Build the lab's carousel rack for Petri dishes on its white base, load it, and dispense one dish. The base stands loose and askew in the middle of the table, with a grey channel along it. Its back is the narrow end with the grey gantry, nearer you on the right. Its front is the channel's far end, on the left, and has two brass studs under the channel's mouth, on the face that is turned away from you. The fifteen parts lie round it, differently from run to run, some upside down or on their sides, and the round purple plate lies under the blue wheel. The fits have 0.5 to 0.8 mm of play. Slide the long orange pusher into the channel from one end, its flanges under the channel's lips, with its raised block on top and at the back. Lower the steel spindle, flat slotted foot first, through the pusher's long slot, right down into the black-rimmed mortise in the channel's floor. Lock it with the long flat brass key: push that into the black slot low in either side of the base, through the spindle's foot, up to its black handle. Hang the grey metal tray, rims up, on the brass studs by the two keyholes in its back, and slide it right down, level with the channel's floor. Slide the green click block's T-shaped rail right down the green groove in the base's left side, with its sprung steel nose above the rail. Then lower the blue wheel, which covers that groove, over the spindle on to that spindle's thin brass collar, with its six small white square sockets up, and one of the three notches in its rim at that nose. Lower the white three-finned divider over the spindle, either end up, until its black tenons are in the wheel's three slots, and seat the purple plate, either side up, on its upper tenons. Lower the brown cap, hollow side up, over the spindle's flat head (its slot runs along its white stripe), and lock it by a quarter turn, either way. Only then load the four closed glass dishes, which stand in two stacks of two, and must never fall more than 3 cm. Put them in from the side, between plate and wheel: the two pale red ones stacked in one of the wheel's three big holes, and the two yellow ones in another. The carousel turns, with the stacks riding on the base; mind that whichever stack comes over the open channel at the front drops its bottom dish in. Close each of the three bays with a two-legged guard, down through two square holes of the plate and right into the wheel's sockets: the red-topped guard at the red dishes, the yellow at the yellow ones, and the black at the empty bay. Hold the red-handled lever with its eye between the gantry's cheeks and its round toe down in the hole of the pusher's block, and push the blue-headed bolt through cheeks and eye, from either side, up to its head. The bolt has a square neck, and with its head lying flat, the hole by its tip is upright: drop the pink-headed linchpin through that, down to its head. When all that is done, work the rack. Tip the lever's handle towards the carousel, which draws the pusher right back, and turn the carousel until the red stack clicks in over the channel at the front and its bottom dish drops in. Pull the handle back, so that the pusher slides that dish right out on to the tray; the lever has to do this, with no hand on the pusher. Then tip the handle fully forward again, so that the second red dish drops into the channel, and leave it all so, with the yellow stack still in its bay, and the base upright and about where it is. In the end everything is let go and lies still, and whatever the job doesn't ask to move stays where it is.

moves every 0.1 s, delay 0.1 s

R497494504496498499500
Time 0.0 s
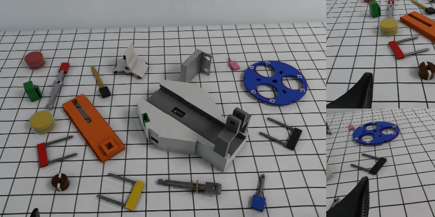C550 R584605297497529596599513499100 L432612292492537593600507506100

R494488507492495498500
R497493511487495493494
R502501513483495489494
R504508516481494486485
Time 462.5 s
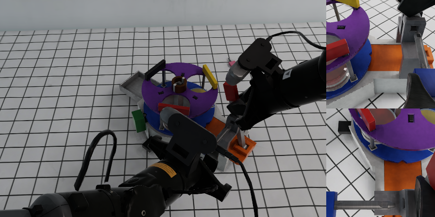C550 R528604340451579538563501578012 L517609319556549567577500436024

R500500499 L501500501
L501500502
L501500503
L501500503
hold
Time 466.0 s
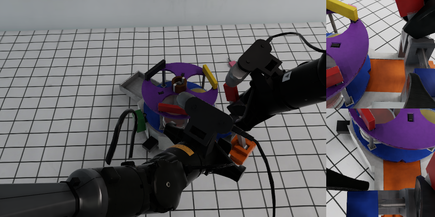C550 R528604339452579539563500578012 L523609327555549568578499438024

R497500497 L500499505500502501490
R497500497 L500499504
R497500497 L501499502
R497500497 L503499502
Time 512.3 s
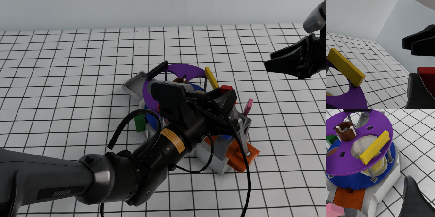C550 R548596362424553536553520582031 L525595340568501573564451441022

L499500500499500497490
hold
hold
hold
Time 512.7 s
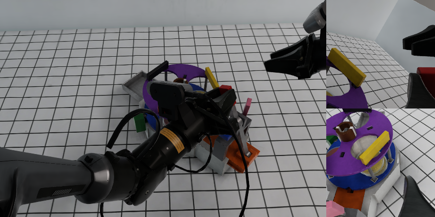C550 R548596362424553536553520582031 L525595340568500573564451441022

hold
hold
hold
hold
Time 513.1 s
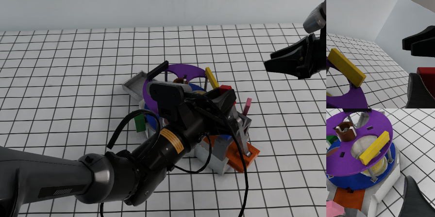C550 R548596362424553536553520582031 L525595340568500573564451441022

hold
L500500500499500499516
L500500500499500499516
L500500500499500500514
L500500500503500503500
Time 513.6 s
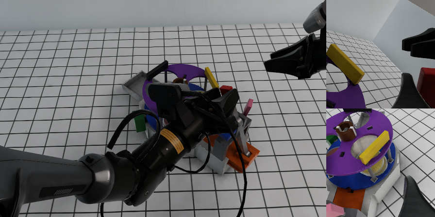C550 R548596362424553536553520582031 L525595340568499573561445443036

L500501500504500504500
L500500500503500504500
L500500500502500503500
L491501491
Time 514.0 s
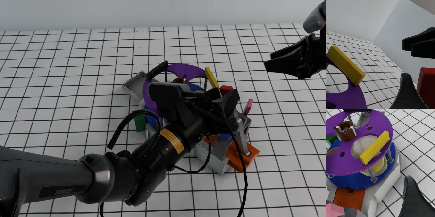C550 R548596362424553536553520582031 L525595340568499573562448442037

L483501483
L474497474502498501500
L470491470504496501500
L478490477505496500500
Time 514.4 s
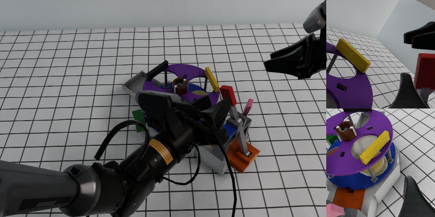C550 R548596362424553536553520582031 L518595334566501575565450443037

L485494484506493505484
L489499490507490509484
L491512493506489516480
L492525495504489520488
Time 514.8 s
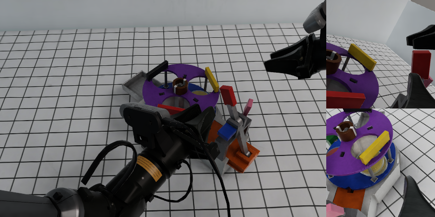C550 R548596362424553536553520582031 L514595330560501580573458445020

L494534498501490522489
L495542500499490523494
L495544502498490523500
L496539503498490520500
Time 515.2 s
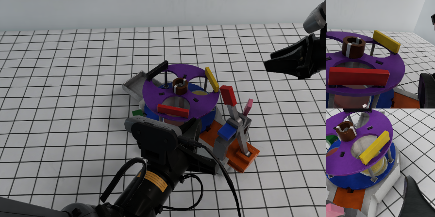C550 R548596362424553536553520582031 L511606330547514587588482456002

L499526503498493514500
L501521504498494511500
L502518504498496509500
L503518504499497509500
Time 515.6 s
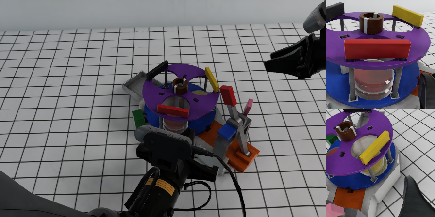C550 R548596362424553536553520582031 L509614332536522591593495464002

L503515503499498507500
L504511503499499504500
L505507504499499502500
L506506505
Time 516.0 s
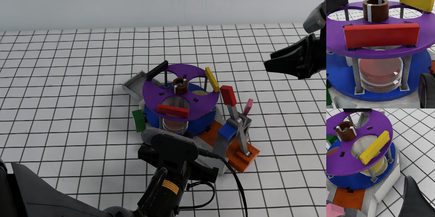C550 R548596362424553536553520582031 L509618333532525591594501467002

L505506506499499501500
L504506507
L503505506498499501500
L502504504
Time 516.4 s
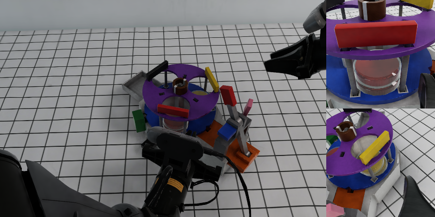C550 R548596362424553536553520582031 L510620335531525592594502467002

L502503502
L502502501
L502502501
L502501501
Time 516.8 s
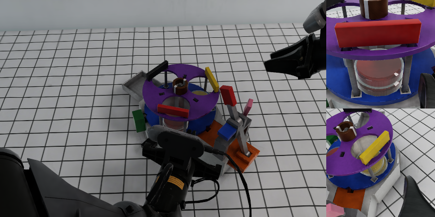C550 R548596362424553536553520582031 L510620336530526592595503468002

L502501500
L502501500
hold
hold
hold
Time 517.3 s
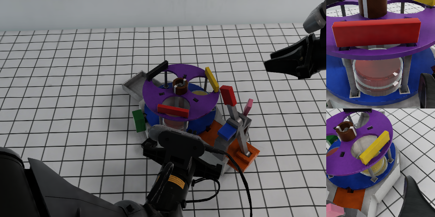C550 R548596362424553536553520582031 L510620336531527591595502468002

hold
L503502508
L506504516
L508505521501501500500
L509504520
L506503512501503500500
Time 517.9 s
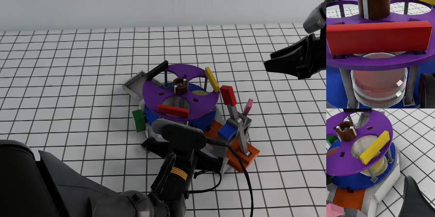C550 R548596362424553536553520582031 L512622342530526592595502468002

L503501505500504500500
L501500500500504500500
L500500498500504500500
L498500497500504500500
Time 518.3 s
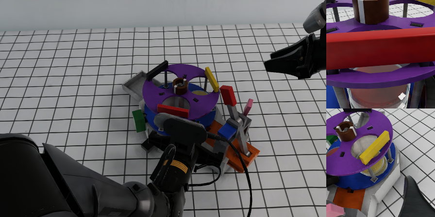C550 R548596362424553536553520582031 L513623343533526591594503465002

L497500497500504500500
L497499497500503499500
L498498497500503499500
L498498497500503499500
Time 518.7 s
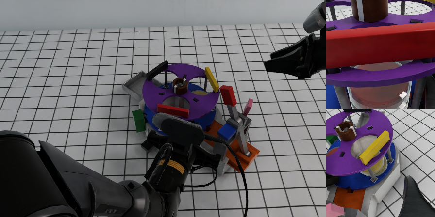C550 R548596362424553536553520582031 L512623343536526589592503462002

L497497497500504499500
L495497497500504499500
L493497497500505499500
L490498497500505499500
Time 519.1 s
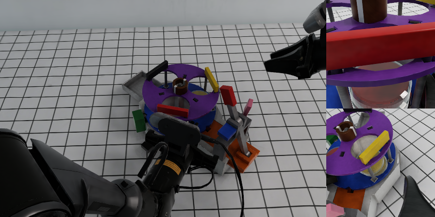C550 R548596362424553536553520582031 L512623342541526588590502457002

L487498497499506498500
L484498498499506497500
L481498500499506497500
L479498502499506497500
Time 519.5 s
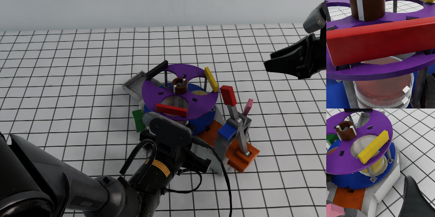C550 R548596362424553536553520582031 L510623340549527583586501449002

L477497504499506496500
L476496505499506496500
L479496505499506496500
L480495506500506496500
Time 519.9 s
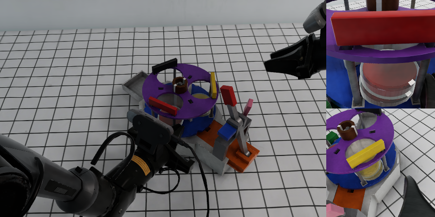C550 R548596362424553536553520582031 L503623341557527578581498441001

L482495507500506495500
L482494508499506495500
L483494509499507495500
L484495510499507496500
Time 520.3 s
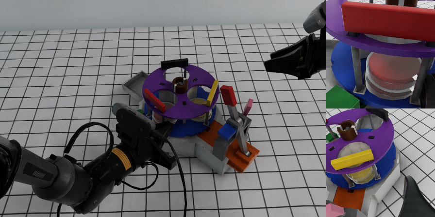C550 R548596362424553536553520582031 L498623343563527572576494436001

L486493512499507496500
L488493514499508496500
L488494515499508496500
L488495517499508496500
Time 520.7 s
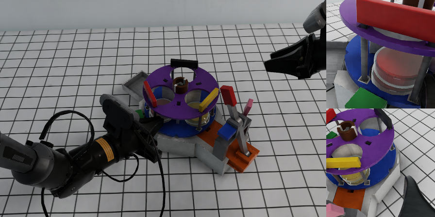C550 R548596362424553536553520582031 L493622346571526566570491429001

L489496518498508496500
L490495520498509495500
L491495522497509495500
L494495522497509496500
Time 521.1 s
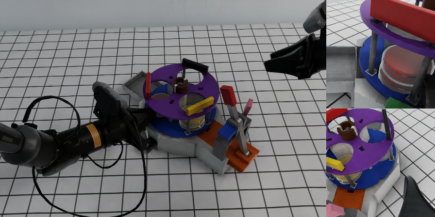C550 R548596362424553536553520582031 L490621352578525558562487422001

L495497521497508497500
L496497518497507497500
L498497511498504497500
L499497509498503497500
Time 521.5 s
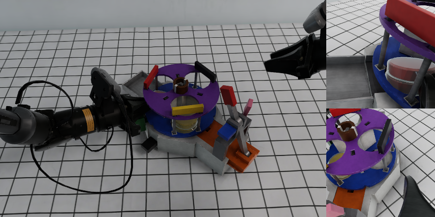C550 R548596362424553536553520582031 L489621358583525550555484418001

L499497509498503497500
L499497508499502498500
L499497508499502498500
L499497509499502498500
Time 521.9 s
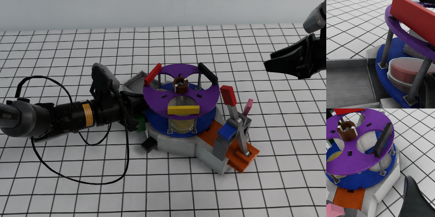C550 R548596362424553536553520582031 L489621359585525547552482416001

L499496510499502498500
L500496510499503498500
L499497507
L498497505
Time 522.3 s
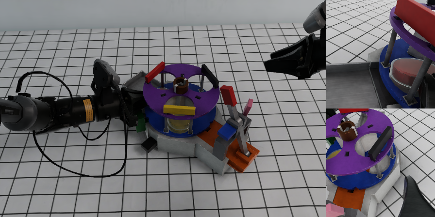C550 R548596362424553536553520582031 L490621362587525544549481415001

L498497503
L498497503
L498497504
L498497503
L498497503
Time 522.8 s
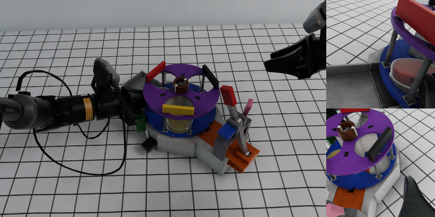C550 R548596362424553536553520582031 L490621362587524543548480415001

L499498502
L499498502
L499499502
hold
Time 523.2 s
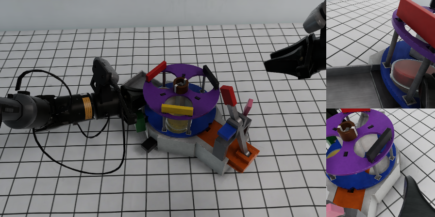C550 R548596362424553536553520582031 L489620362587524543548480415001

hold
hold
L501501499
L502501498
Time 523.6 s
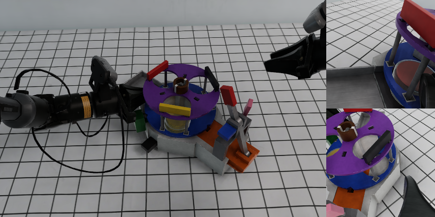C550 R548596362424553536553520582031 L489620363587523544549480415001

L502501498
L500501494
L497501489
L486498485
L476494481
L469486479502500500500
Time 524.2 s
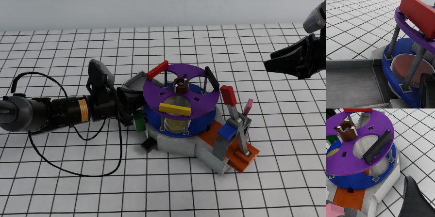C550 R548596362424553536553520582031 L485620360586523546550478416001

L467483476503500501500
L473484478503501501500
L491470477508498501508
L506455476513494500508
